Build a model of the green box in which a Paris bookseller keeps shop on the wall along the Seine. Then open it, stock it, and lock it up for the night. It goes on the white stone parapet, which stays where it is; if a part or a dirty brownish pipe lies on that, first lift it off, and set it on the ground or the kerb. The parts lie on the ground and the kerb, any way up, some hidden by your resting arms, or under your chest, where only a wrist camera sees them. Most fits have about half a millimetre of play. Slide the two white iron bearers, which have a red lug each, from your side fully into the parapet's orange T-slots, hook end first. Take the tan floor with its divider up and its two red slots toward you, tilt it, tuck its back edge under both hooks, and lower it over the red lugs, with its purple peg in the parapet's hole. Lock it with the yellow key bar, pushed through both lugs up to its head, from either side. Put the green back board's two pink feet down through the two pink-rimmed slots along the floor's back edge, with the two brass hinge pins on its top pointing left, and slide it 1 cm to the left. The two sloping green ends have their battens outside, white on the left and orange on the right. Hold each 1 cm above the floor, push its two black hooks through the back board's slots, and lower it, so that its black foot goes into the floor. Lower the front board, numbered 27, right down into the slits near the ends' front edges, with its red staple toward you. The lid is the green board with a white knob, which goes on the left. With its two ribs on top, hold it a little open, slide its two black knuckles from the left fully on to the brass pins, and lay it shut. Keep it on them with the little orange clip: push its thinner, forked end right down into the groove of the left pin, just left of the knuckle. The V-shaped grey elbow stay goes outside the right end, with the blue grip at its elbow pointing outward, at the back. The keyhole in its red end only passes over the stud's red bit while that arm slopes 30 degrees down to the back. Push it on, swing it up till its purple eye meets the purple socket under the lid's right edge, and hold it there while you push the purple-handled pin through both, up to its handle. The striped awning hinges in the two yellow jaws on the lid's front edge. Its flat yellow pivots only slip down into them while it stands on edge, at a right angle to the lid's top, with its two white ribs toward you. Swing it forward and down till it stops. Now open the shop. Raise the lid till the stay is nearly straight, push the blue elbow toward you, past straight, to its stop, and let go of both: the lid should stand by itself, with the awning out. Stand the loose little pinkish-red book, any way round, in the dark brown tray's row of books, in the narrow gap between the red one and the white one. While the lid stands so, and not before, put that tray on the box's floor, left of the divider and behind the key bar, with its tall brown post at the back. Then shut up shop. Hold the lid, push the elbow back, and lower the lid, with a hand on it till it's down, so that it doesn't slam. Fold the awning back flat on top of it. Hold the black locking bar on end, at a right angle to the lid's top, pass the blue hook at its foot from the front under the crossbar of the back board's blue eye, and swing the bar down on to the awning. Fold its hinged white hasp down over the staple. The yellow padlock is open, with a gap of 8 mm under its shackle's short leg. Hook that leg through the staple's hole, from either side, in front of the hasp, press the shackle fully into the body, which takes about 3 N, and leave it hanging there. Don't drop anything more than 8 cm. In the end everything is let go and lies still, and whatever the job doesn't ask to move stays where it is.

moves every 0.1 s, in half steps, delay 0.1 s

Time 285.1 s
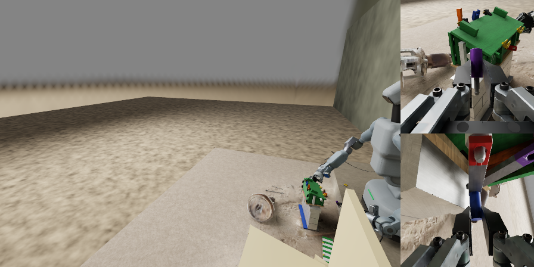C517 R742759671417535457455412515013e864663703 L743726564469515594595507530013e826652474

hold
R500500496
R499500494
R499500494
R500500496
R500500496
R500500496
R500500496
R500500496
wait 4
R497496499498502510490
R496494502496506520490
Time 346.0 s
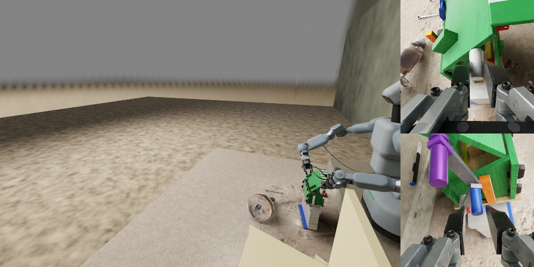C517 R750736670494568427408525531024e828635713 L731716594509568573593521469015e785647477

R497512490 L496498502
R502514490 L496498502
R501512493 L498498501
R501508497 L498498501
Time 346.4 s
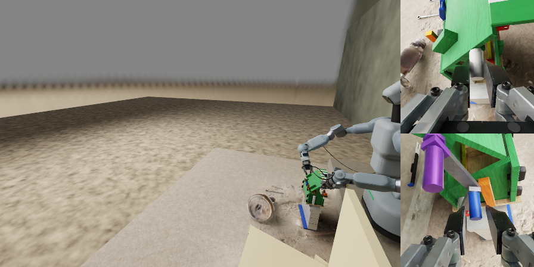C517 R749737668494568427408525531024e828636712 L731715594509568573593521469015e785647477

R500504500e499492503 L498498501
R501504502e500492504 L498498501
R499504503 L498498501
L498498501
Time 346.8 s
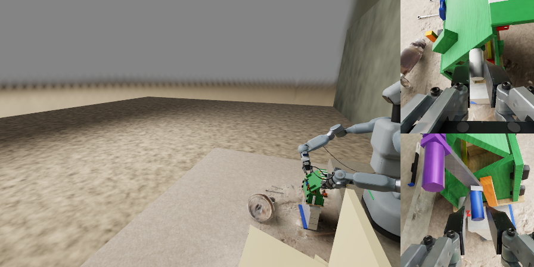C517 R750738668494568427409525531024e827636712 L731715594509568573593521469015e785647477

L498498501
L498498501
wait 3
R504498500504500509500 L497498499
R508494498507500519500 L496496500498500496490
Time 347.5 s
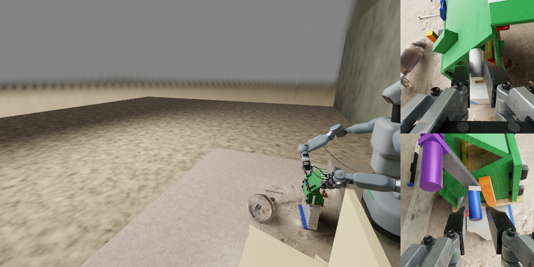C517 R749738668492569428408524532024e828635713 L731715595509568573593521469015e784647477

R514490493508500521500 L496496500
R514490487505498520500 L496498502497498495490
R515490486505496520500 L500502500498498492490
R515494490505498520500 L500502500499500494490
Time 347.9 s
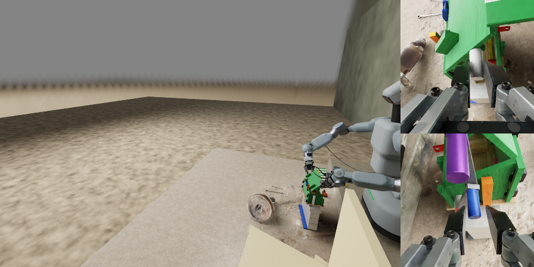C517 R750737668482571432406508533024e838632718 L730714595510569572593519469015e783648478

R518496487504498518500
R518496487504498518500 L502504499497500495490
R518496487505498520500 L504504498
R519498489505500520500 L504504498
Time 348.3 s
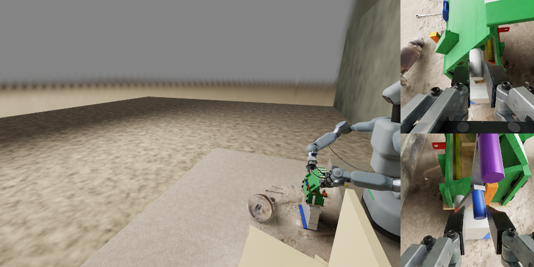C517 R752736668471571435406492533024e846630721 L729713595512569572594517469015e782648479

R520498486504500518500 L505506497500500500490
R518498487506498517500 L505506497
R518498487507498519500 L506506499
R518500487505498520500 L506506499500500500490
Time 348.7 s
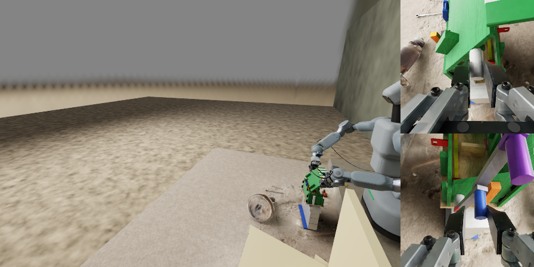C517 R754736667461569439408476532024e854629723 L729714595511569572594517469015e782648479

R521502488504498518500 L505506497
R521502488504498518500 L505506497
R517502489502500508500 L504506498
R514504491 L504506498
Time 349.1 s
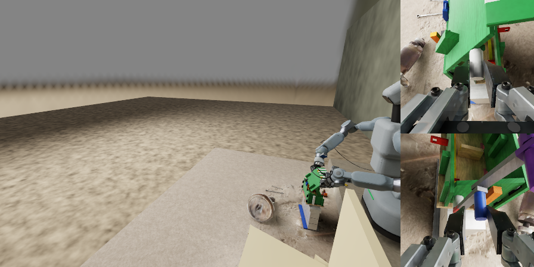C517 R756735666452566442412463531024e860628723 L729714595511569572594518469015e783648478

R506504495 L504506498
R507504496 L504506498
R507504496 L504506500
R507504496 L504506500
R507504496 L504506498
R507504496 L505506497
R507504496 L505506497
R505502497 L504504498
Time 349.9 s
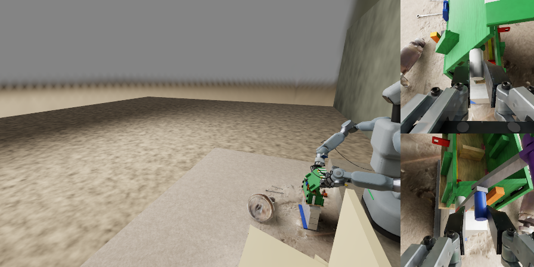C517 R757735666452565442413463531024e861628723 L729714595511569572593518469015e783648478

R504502498 L504504500
R504502498 L504504500
R504502498 L504504498
R504502498 L504504498
R504502498 L504504500
L504504500
L504504498
L504504498
L504504500
L504504498
L504504498
L504504500
L504504500
L504504498
L504504498
R497502499496500487512 L506508499501500502522
R494502501492500475512 L508510498503500505522
R488500503497498484508 L508508498502500504518
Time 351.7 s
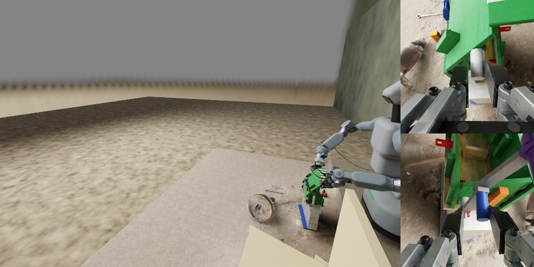C517 R758736665457567440410471532031e860628723 L729714595509568573593520470024e783648478

R483494511 L513504498500502500505
R486494511 L511504499
R486492509 L509504500
R487492506 L509504500
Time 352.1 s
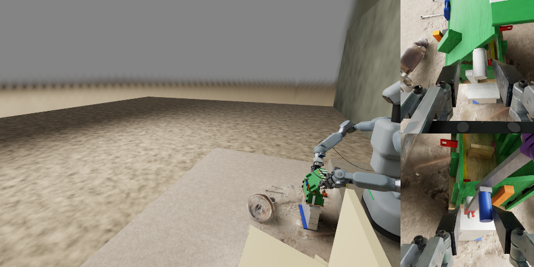C517 R758737665461569439408476531035e857628723 L729714595508568573593521470035e784648477

R487492506 L509504500
R487492506 L509504500
R487492506 L509504500
R487492506 L506504499
R489494505 L504504500
R493496504 L504502500
R495498503 L504502500
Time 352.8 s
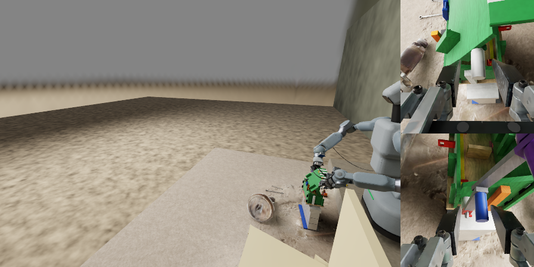C517 R757736665460569439408475531035e857628723 L730715595509568573593521469035e784647477

R496498502
hold
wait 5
R511480517500500500509 L498482481500500500540
R524458535500500500509 L494464461500500500540
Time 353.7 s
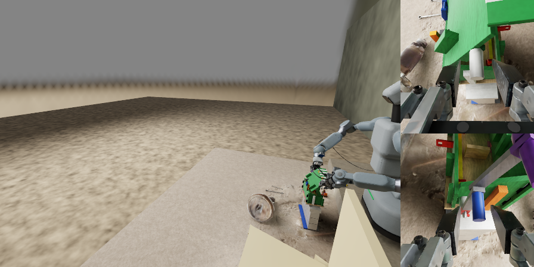C517 R757735666460569439409475532037e858628723 L731714594509568573593520469041e785646476

R534460552500502500507 L492460455503496501533
R539474552 L499468461504494500514
R533488540 L504482471504496500505
R534498541 L506494475509492500500
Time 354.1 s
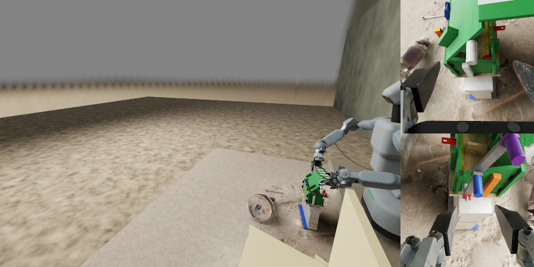C517 R763729676459568439409475532044e865622725 L730708586508566575594521472079e788638471

R542504549 L513504476514488497500
R550512562 L519512471515486495500
R538514542 L512508479512490497500
R541518538 L508514476512488497500
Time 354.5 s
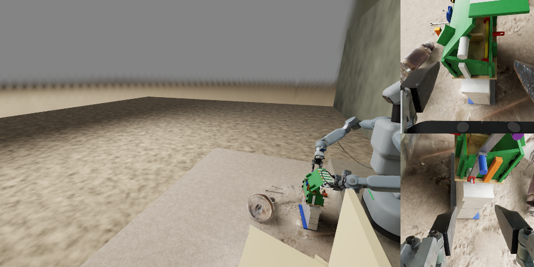C517 R771729686459568440409474533044e871620725 L734709582504558581596521481079e797636467

R549520541 L507516474514486497500
R560528555 L515528466515484495500
R543522537 L506518477510488497500
R543526533 L505522478509488496500
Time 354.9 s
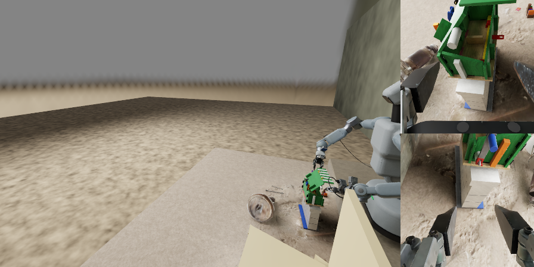C517 R778731694459568439409474532044e874620725 L737712578498550586597521490079e805639466

R552532533 L504522476514486497500
R562540545 L511536468515484495500
R544530532 L506526475512488497500
R541536525507500492500 L503524479512488497500
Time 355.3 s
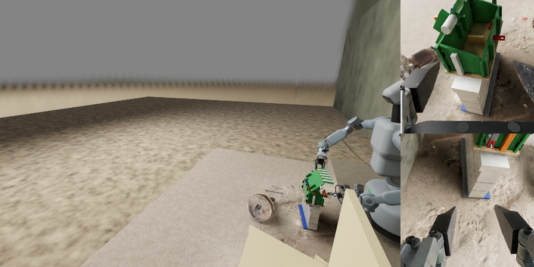C517 R786736700459568439409474532044e876620724 L739716574492542591598519500079e813642468

R549546523513500489500 L505526478514486497500
R559552525514500487500e518508496 L511536472515484495500
R543536515506500490500e515510495 L507526479509488496500
R533536508506502490500 L505524482509490496500e535530521
